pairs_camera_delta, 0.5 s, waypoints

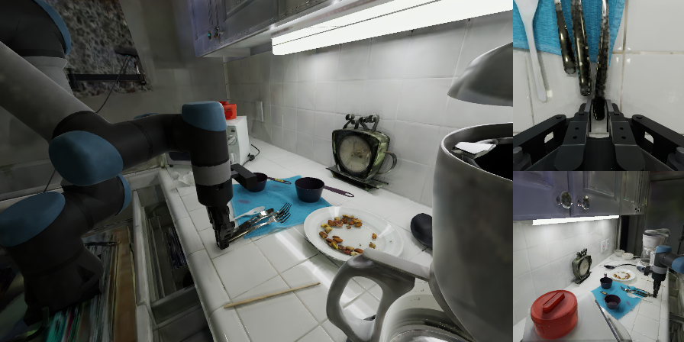R -80 157 508, 5 92 38, 49 31 -81, 14. Camera 356, -5 -92 -39

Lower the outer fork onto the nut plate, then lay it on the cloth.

position x=-1 y=-19 z=-6 rotation rx=-0.1 ry=-0.1 rz=-0.2 grip=-14
